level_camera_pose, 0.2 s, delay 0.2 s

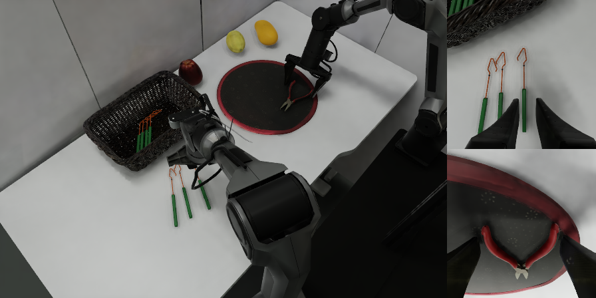R 240 818 762, -20 94 -28, 80 -1 -60, 88. L -54 727 445, -8 95 30, 95 -2 32, 17. Camera 839, 1 84 55, 100 -1 0
R560705441480594472580499440088 L486682361492595530595498532017

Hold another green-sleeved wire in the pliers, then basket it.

L487696360490595531594499534016
